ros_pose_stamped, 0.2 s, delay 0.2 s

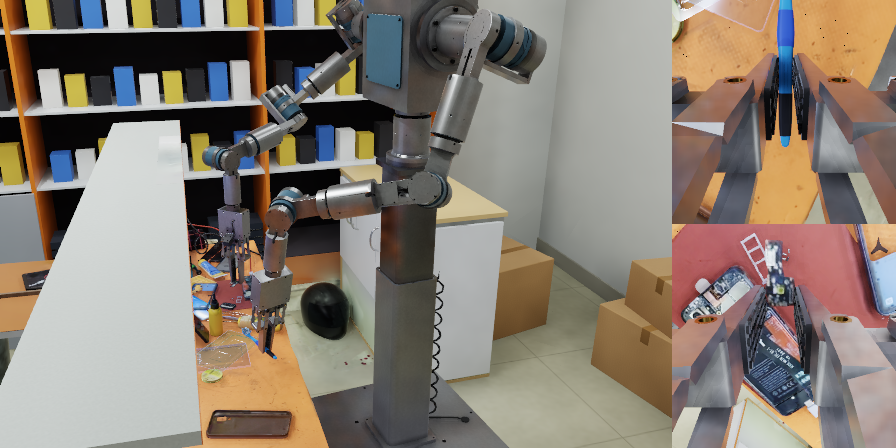R 447 -205 62, 0 0 -100, 69 -72 0, 19. L 478 215 73, 5 -25 -97, -97 -25 1, 9. Base. Camera 807 1512 863, -34 -87 -34, -93 37 0
right_pose: {position: {x: 0.4467, y: -0.2049, z: 0.0622}, orientation: {x: -0.928, y: -0.373, z: -0.001, w: 0.001}}
right_gripper: {position: 0.0185}
left_pose: {position: {x: 0.4775, y: 0.2152, z: 0.0730}, orientation: {x: 0.784, y: -0.607, z: 0.097, w: 0.083}}
left_gripper: {position: 0.0088}
base: {forward: 0.0000, left: 0.0000, turn_left: 0.000}

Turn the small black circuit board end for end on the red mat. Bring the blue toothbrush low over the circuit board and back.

right_pose: {position: {x: 0.4475, y: -0.2209, z: 0.0597}, orientation: {x: -0.912, y: -0.411, z: 0.001, w: 0.002}}
right_gripper: {position: 0.0049}
left_pose: {position: {x: 0.4810, y: 0.2379, z: 0.0708}, orientation: {x: 0.790, y: -0.600, z: 0.097, w: 0.082}}
left_gripper: {position: 0.0000}
